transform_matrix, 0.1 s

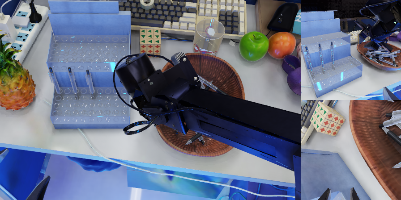R 442 -39 114, 75 0 -67, -57 -53 -63, 20. L 216 185 185, 83 -55 -2, -55 -83 -1, 88. Camera -3 -1 724, 55 -5 -83, -4 -100 4
right matrix: 0.350 -0.566 0.746 0.442 -0.849 -0.528 -0.002 -0.039 0.395 -0.633 -0.666 0.114; gripper: 0.020
left matrix: 0.011 -0.554 0.832 0.216 -0.015 -0.832 -0.554 0.185 1.000 -0.006 -0.018 0.185; gripper: 0.088

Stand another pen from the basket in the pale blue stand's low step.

right matrix: 0.277 -0.674 0.685 0.447 -0.926 -0.379 0.001 -0.066 0.259 -0.635 -0.728 0.111; gripper: 0.021
left matrix: 0.011 -0.554 0.832 0.216 -0.015 -0.832 -0.554 0.185 1.000 -0.006 -0.017 0.186
